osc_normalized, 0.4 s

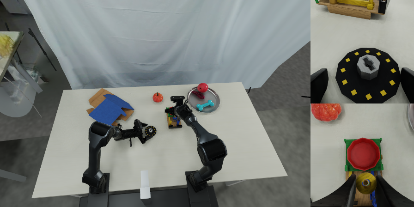R 392 -187 157, 51 -1 -86, -3 -100 0, 23. L 321 -3 12, 32 -82 -47, -93 -37 1, 90. Camera -149 -11 1054, 56 -4 -83, -3 -100 3

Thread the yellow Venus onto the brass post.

[-0.013, -0.008, -0.044, -0.019, 0.023, 0.010, 0.65, 0.000, 0.000, 0.000, 0.000, 0.000, 0.000, -0.80]
